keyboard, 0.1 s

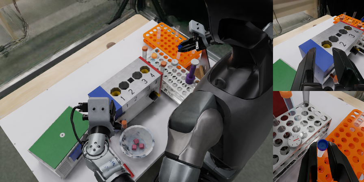R 168 668 635, -83 55 7, 9 0 100, 14. L -86 564 330, 3 30 95, 100 0 -3, 27. Camera 773, 0 84 55, 100 0 0

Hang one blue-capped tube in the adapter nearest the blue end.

R> x8 L> x1
